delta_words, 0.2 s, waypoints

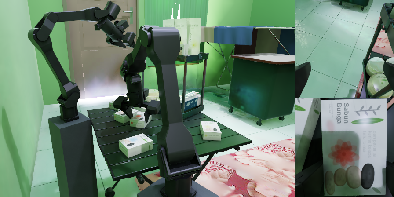R -37 346 785, 9 97 24, 93 1 -36, 59. L -95 76 1095, 58 60 55, 69 -1 -72, 85. Camera 373, 0 31 95, 100 0 0

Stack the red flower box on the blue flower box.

R left 1 up 1 away 1 tipaway 0 close 6 L right 0 tipaway 0
